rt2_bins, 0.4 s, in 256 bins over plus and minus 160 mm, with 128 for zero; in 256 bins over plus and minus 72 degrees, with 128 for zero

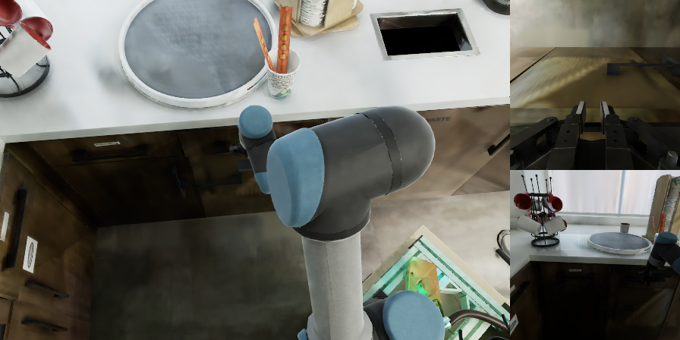R 565 -85 -124, 20 -14 -97, 57 82 0, 19. Camera 124 278 918, 34 -29 -90, -65 -76 0

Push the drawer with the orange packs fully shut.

0 129 127 128 128 128 128 200
